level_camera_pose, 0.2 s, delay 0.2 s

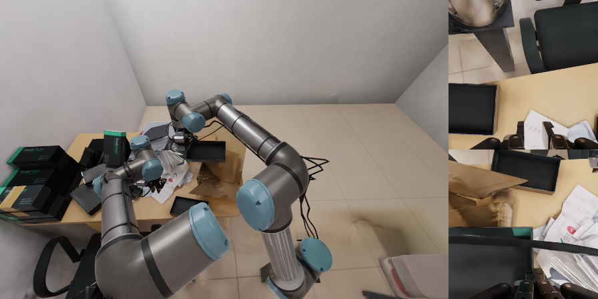R -185 705 591, 0 100 -1, -100 0 0, 3. L -337 828 415, -3 98 -18, -99 0 14, 24. Camera 987, 1 77 64, 100 -1 0
R454676398500600499400500500003 L416707354497598482401500514024

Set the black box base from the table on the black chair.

R454676398500600499400500500000 L423712353497598480401500516024
